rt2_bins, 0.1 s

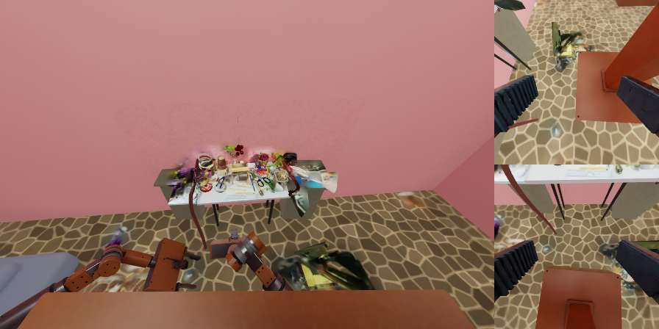R 371 45 182, 55 5 -83, 9 -100 0, 88. L 273 200 136, 3 -71 -70, -100 -4 0, 88. Base. Camera 55 1 879, 75 -1 -66, -1 -100 1

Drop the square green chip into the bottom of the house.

0 128 128 128 128 128 128 0 128 128 128 128 128 128 0 132 128 128
